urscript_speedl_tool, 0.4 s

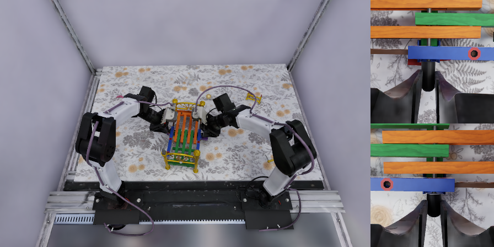R 73 880 465, -67 74 8, 12 1 99, 16. L -103 883 487, 69 71 -9, -13 0 -99, 15. Camera 949, -2 86 51, 100 2 0

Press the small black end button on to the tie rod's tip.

speedl(in_tool([0.013, -0.004, 0.011, 0.00, 0.00, 0.00]), a=5) # right
rq_move(255) # right
speedl(in_tool([0.004, 0.002, 0.004, 0.00, 0.00, 0.00]), a=5) # left
rq_move(255) # left
